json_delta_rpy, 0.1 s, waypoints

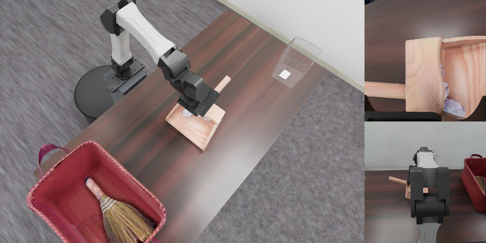R 370 59 124, 34 36 -87, 1 -93 -37, 53. Camera 676 -361 959, -30 34 -89, 74 67 1

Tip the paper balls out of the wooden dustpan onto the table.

{"arm": {"position": {"x": -7.6, "y": -7.8, "z": 31.5}, "rotation": {"roll": 12.2, "pitch": -1.9, "yaw": 3.2}, "grip": 0.17}}
